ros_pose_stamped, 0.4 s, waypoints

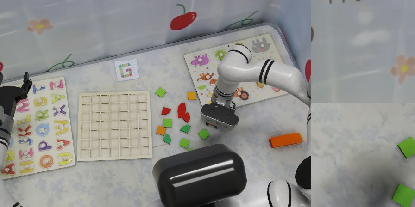R 308 -190 16, -11 9 -99, 62 78 0, 24. L 513 327 221, 93 -26 -27, -27 -96 -1, 64. Camera -47 97 1212, 36 -11 -93, -28 -96 0
right_pose: {position: {x: 0.3079, y: -0.1896, z: 0.0160}, orientation: {x: -0.329, y: -0.942, z: -0.023, w: 0.069}}
right_gripper: {position: 0.0240}
left_pose: {position: {x: 0.5130, y: 0.3266, z: 0.2209}, orientation: {x: 0.789, y: -0.112, z: 0.599, w: 0.079}}
left_gripper: {position: 0.0642}

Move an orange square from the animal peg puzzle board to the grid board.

right_pose: {position: {x: 0.2978, y: -0.1549, z: 0.0345}, orientation: {x: -0.360, y: -0.930, z: -0.025, w: 0.065}}
right_gripper: {position: 0.0200}
